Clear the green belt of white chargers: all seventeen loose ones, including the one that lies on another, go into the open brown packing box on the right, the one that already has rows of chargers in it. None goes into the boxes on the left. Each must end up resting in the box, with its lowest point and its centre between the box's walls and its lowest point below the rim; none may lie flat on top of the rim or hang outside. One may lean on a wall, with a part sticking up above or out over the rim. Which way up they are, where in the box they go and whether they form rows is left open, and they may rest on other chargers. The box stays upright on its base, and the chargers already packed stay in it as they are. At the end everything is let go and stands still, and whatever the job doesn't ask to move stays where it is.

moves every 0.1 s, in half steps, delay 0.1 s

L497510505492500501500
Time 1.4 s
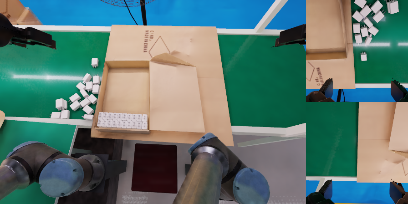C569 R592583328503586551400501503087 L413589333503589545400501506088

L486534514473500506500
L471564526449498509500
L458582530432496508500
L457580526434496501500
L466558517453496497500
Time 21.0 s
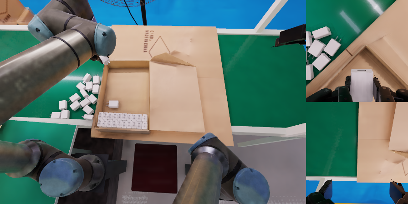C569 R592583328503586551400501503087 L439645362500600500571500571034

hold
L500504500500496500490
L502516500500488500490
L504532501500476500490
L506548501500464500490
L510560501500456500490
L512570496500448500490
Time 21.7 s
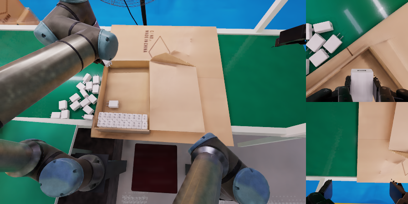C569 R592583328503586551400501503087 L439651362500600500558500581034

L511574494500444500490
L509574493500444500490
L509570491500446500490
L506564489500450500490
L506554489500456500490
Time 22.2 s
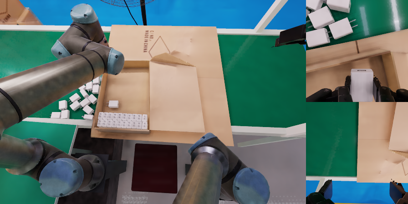C569 R592583328503586551400501503087 L441667360500600500519500598034

L505542491500466500490
L503526493500480500490
L501512496500492500490
hold
hold
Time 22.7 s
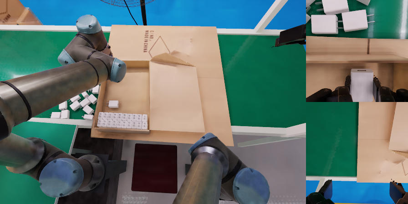C569 R592583328503586551400501503087 L442674359500600500500500600034

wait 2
L500512500
L500524500
L500524500
L500512500
hold
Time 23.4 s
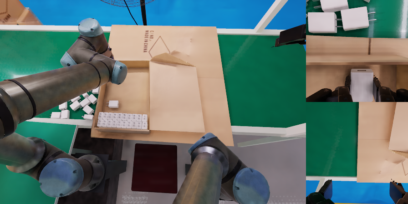C569 R592583328503586551400501503087 L442678359500600500500500600034

L500500500500500500514
L500500500500500500512
L500470500500500500512
L500442500500500500507
L487416480500516500500
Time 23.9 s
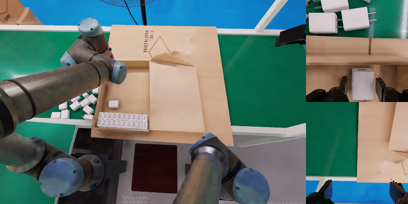C569 R592583328503586551400501503087 L442675359500600500500500600046

L472420460500532500500
L457426438500544500500
L450434432500544500500
L447438427500546500500
L447440427502546500500
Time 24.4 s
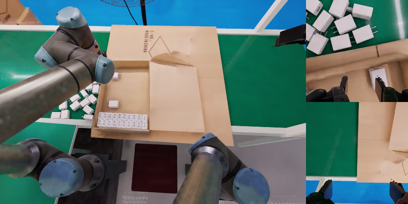C569 R592583328503586551400501503087 L434659348500600499526501597045

L465462453502528500500
L483484480500512500500
hold
hold
hold
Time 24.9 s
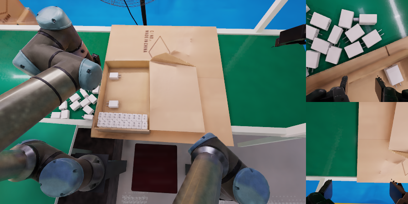C569 R592583328503586551400501503087 L429653340500600500541500591045

hold
L490508489500502500500
L466538460500510500500
L438574422502518500500
L417600389502524500500
L416606377500524500500
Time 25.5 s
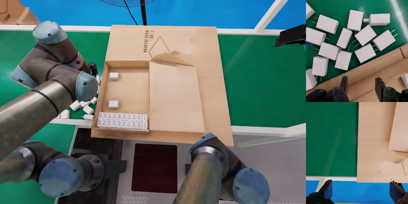C569 R592583328503586551400501503087 L422662331500600500548500588045

L425596384500522500500
L450566416500516500500
L478530461502508500500
L495506491
hold
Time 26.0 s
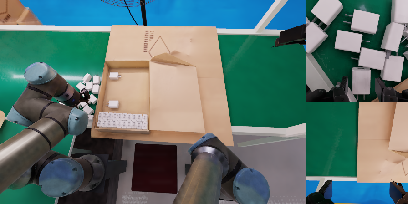C569 R592583328503586551400501503087 L410677312500600500558500581045

hold
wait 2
L500512500
L500524500
L500534500
L500534500
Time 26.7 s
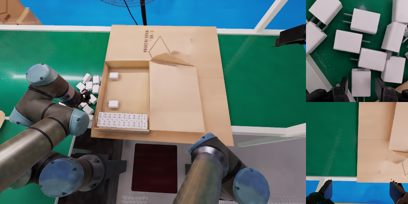C569 R592583328503586551400501503087 L410680312500600500558500581045

L500534500
L500526502
L500514500
L500504500
L500502500500500500460
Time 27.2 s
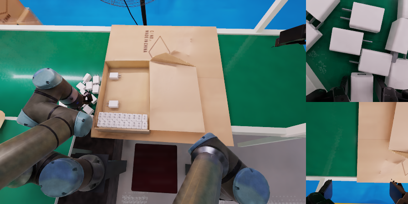C569 R592583328503586551400501503087 L410685312500600500558500581045

L500500502500500500460
L500500502500500500460
L500498500500500500466
L500470500500500500466
L500440500500500500466
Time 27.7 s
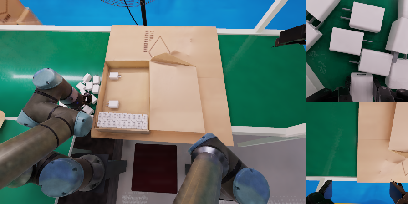C569 R592583328503586551400501503087 L410685312500600500558500581034

L514404510500484500490
L524392515500466500490
L546390528500454500490
L558398536500454500490
L575412546500456500490
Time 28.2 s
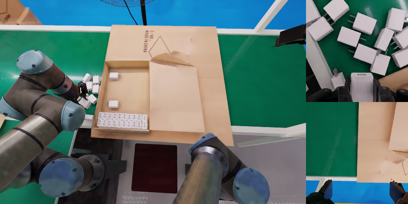C569 R592583328503586551400501503087 L415664315500600500541500591034

L580418547500456500490
L586426550500456500490
L588428552500454500490
L559458534500472500490
L526484514500488500490
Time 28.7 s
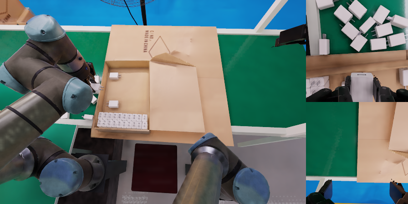C569 R592583328503586551400501503087 L433646326500600500508500600034

hold
hold
hold
L505518505
L516558516500496500490
L529608522500494500490
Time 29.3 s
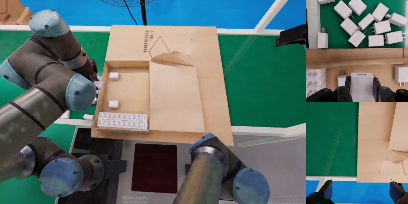C569 R592583328503586551400501503087 L435647328500600500505500600034

L533640519500492500490
L528634510500492500490
L516596502500494500490
L508544499
L502512500
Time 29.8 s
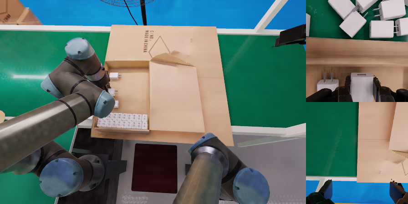C569 R592583328503586551400501503087 L440672331500600500500500600034

hold
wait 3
L502512500
L502524500
L500526498
L500514500
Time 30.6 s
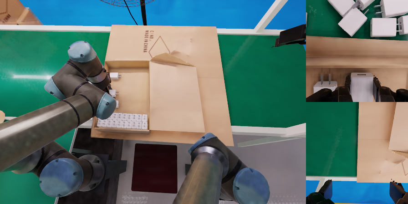C569 R592583328503586551400501503087 L440675331500600500500500600034

hold
L500500498498500500514
L500500500500500500508
L500470498500500500508
L498440500
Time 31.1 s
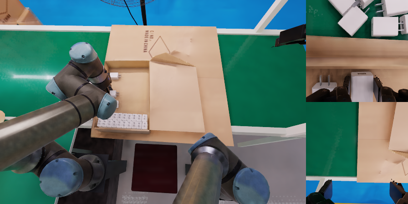C569 R592583328503586551400501503087 L440676331500600500500500600040

L480406501500516500500
L460396504500532500500
L430400506500546500492
L416410508500546500492
L402422508500546500493
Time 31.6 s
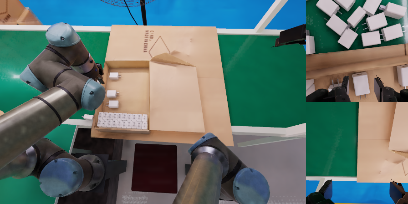C569 R592583328503586551400501503087 L432656332500600500519500598038

L400426508500544500500
L434454505500528500500
L470480502500512500500
hold
hold
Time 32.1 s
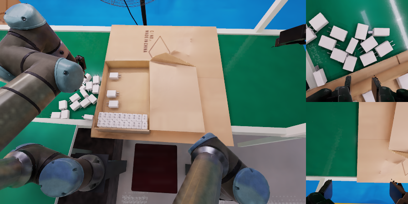C569 R592583328503586551400501503087 L418645333500600500541500591034

hold
L496506501500502500500
L489524506500510500500
L477550511500522500500
L466574513498532500500
L455588511498538500500
L450594505500540500500
L449592499500540500500
